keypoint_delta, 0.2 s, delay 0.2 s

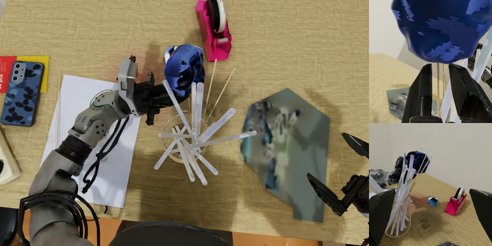R 252 432 33, -73 -10 67, 68 -7 73, 82. L 20 494 162, 92 -39 8, -10 -43 -90, 18. Camera 701, 4 98 20, 100 -4 0

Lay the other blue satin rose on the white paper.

R500500500 L510496501504510514500494481
